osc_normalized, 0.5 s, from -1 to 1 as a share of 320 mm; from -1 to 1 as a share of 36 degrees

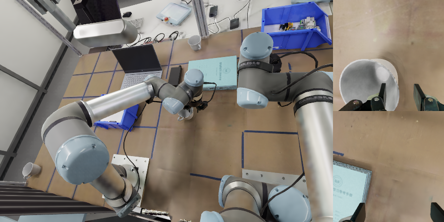R 438 -251 236, 21 5 -98, -95 -23 -22, 88. L 397 1 75, -1 22 -98, 5 -98 -22, 41. Camera 4 -215 927, 39 37 -84, 15 -93 -34

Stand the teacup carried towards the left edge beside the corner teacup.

[0.000, 0.000, 0.000, 0.000, 0.000, 0.000, -1.00, 0.002, 0.004, -0.016, 0.000, 0.000, 0.000, 0.04]
